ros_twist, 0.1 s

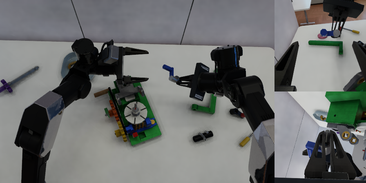R 407 -125 163, 31 67 -68, -95 20 -24, 10. L 437 -6 207, 2 -100 2, -99 -2 -11, 84. Camera 71 4 894, 38 1 -93, 3 -100 0

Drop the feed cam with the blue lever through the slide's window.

right_twist: {linear: {x: 0.024, y: 0.040, z: 0.023}, angular: {x: 0.13, y: -0.07, z: 0.11}}
right_gripper: {position: 0.000}
left_twist: {linear: {x: 0.000, y: 0.000, z: 0.000}, angular: {x: 0.00, y: 0.00, z: 0.00}}
left_gripper: {position: 0.085}
